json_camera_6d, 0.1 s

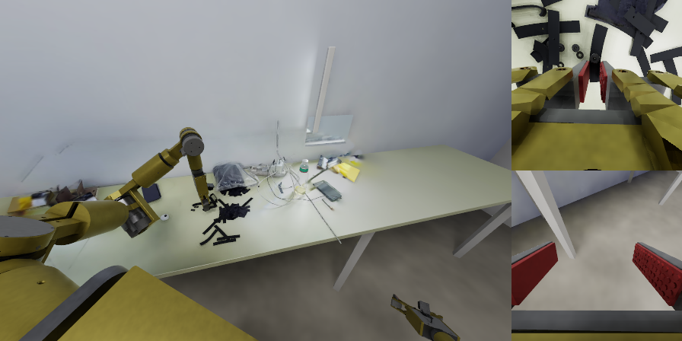R 620 538 711, 32 18 93, 91 20 -36, 83. L -231 167 802, 0 82 57, 47 50 -73, 13. Base. Head 24 34. Camera 636, 0 -83 -56
{"right": {"position": [0.620, 0.538, 0.711], "rotation": [0.251, -0.963, 0.101, 0.912, 0.201, -0.357], "gripper": 0.083}, "left": {"position": [-0.231, 0.167, 0.802], "rotation": [0.885, -0.266, 0.381, 0.465, 0.501, -0.730], "gripper": 0.013}, "base": [0.000, 0.000, 0.000], "head": [0.419, 0.596]}

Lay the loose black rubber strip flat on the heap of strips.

{"right": {"position": [0.620, 0.538, 0.711], "rotation": [0.251, -0.963, 0.101, 0.912, 0.200, -0.357], "gripper": 0.083}, "left": {"position": [-0.224, 0.169, 0.803], "rotation": [0.894, -0.251, 0.370, 0.447, 0.499, -0.743], "gripper": 0.010}, "base": [0.000, 0.000, 0.001], "head": [0.419, 0.596]}
